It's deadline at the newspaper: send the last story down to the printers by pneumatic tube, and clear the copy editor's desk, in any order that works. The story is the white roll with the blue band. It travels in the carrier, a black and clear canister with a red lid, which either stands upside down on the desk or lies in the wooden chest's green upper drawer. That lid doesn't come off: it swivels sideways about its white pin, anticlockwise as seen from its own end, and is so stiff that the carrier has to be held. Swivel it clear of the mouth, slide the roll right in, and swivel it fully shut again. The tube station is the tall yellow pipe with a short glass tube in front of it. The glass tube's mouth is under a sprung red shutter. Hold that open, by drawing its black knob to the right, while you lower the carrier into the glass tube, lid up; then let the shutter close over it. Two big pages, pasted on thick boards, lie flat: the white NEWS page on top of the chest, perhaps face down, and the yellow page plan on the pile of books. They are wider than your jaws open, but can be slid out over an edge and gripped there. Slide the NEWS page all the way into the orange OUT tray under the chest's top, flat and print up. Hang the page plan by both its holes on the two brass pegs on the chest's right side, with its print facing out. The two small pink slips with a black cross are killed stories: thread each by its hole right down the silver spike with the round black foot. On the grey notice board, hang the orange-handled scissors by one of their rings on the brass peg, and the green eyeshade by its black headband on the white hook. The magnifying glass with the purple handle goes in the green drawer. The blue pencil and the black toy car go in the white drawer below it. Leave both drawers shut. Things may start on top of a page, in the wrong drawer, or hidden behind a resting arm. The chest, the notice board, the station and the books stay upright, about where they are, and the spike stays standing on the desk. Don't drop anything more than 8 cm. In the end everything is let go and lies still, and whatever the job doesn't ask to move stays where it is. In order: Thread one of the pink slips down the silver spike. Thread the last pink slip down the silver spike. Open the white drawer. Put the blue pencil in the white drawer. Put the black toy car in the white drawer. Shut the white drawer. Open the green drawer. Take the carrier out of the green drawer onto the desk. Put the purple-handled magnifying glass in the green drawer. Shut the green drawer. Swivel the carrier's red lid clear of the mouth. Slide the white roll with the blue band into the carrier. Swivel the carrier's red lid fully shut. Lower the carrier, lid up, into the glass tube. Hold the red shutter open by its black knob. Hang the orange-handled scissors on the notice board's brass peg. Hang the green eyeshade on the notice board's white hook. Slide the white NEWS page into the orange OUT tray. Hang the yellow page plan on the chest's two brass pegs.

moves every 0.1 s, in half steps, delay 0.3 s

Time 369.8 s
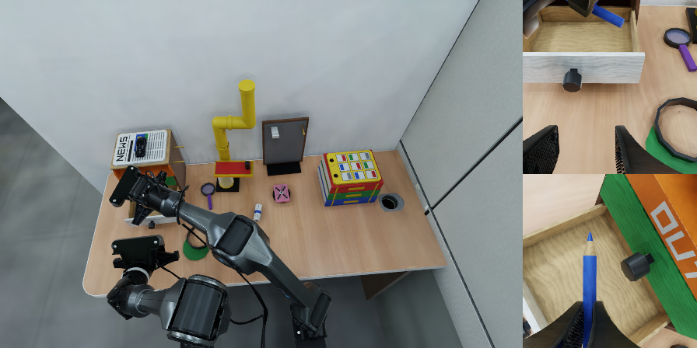C556 R410695360467586538541477588008 L415705328490566574599502511042

hold
hold
hold
R499508503
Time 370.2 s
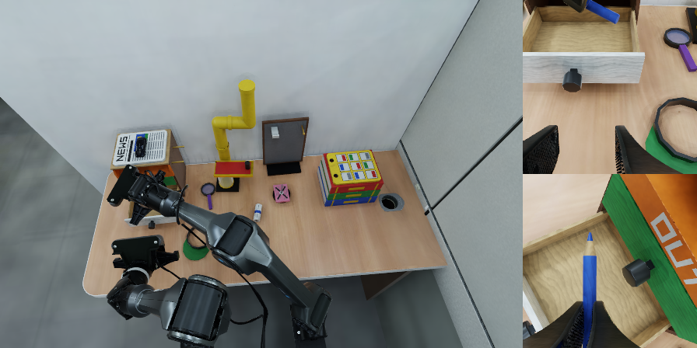C556 R410694360466586538540477589008 L415705328490566574599502511042

R500518504
R498536508
R496550512
R497558514
R499556517
R502542518
R502528518
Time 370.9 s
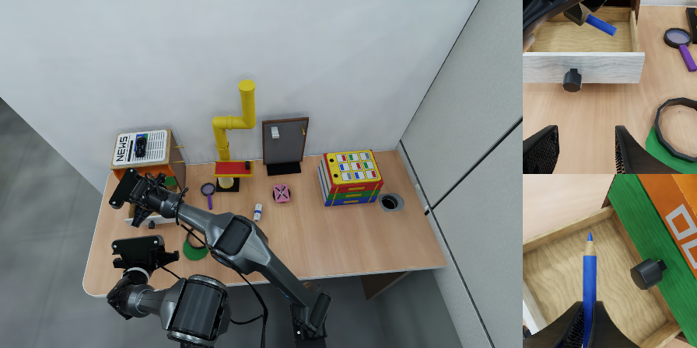C556 R409702360466587537539478589008 L415705328490566574599502511042

R503514512
R503506512
R504504509502502499516
R505504511502502499516
